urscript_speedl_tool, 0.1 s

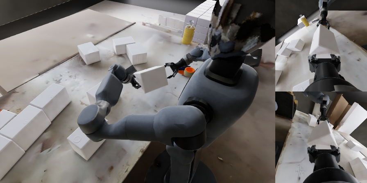R 204 792 965, -86 44 -26, -45 -42 79, 83. L 10 771 851, 40 71 57, 48 37 -80, 82. Camera 948, 1 72 70, 100 -1 0

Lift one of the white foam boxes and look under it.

speedl(in_tool([-0.107, 0.053, 0.038, -0.30, -0.38, -0.65]), a=5) # right
rq_move(52) # right
speedl(in_tool([-0.062, -0.038, 0.107, 0.62, -0.23, 0.36]), a=5) # left
rq_move(51) # left
